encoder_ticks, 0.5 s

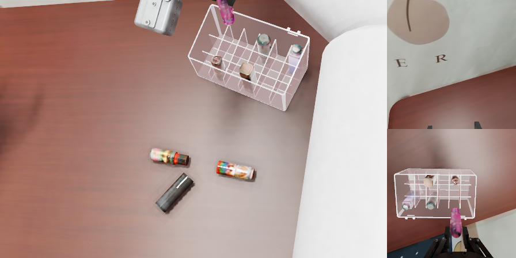R joints 100 9 -124 -49 17 -31 70, 553 -91 163, 6 -3 -100, 41 91 -1, 20. L joints 7 20 -20 -118 2 54 -41, 471 325 166, 80 -20 -57, -27 -96 -4, 70. Camera 146 -203 707, 33 23 -92, 8 -97 -22
3190,2149,641,1492,2239,1696,2849,20,2132,2275,1819,707,2073,2658,1579,70

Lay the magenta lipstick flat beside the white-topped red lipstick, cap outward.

3206,2143,613,1489,2260,1692,2837,14,2132,2275,1819,707,2073,2658,1579,70
